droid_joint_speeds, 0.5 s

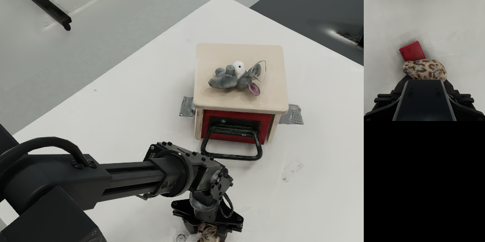R joints 0 -4 52 -8 39 -21, 206 -15 36, 4 -9 -99, 45 -89 10, 33. Camera 22 -140 597, 43 42 -80, 70 -72 0

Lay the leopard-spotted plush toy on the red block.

[0.00, 0.00, 0.00, 0.00, 0.00, -0.02, 0.00]
